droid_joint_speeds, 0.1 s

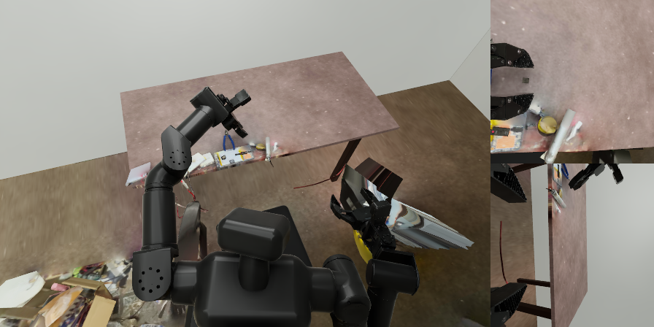R joints 28 -14 -53 -159 -43 58 27, 375 -326 109, 93 28 -25, 29 -96 -1, 82. L joints -106 10 -113 -41 74 43 -47, 671 57 40, 25 -43 -87, -87 -50 0, 8. Camera -131 30 1031, 54 1 -84, 5 -100 2

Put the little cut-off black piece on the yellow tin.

[0.00, 0.00, 0.00, 0.00, 0.00, 0.00, 0.00, 0.00, -0.12, 0.14, 0.12, -0.51, 0.21, 0.25, 0.42, 1.00]
